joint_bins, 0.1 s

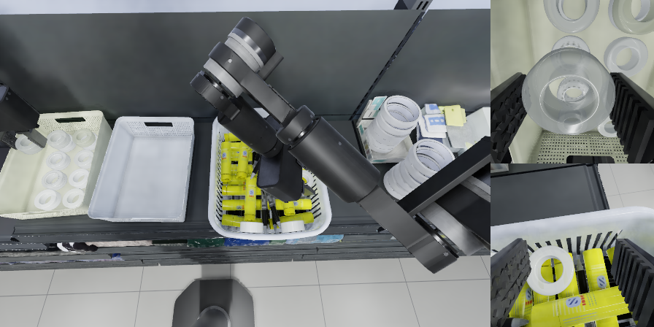R joints -45 81 41 -87 10 142 133, 439 -320 112, -10 -63 -77, -99 17 0, 52. L joints -130 -75 145 -97 -42 107 -62, 540 291 112, 0 1 -100, 8 -100 -1, 48. Camera 256 -177 554, 45 -3 -89, -3 -100 2

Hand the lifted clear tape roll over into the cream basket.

127 128 128 129 128 126 128 79 130 128 128 128 129 127 128 117
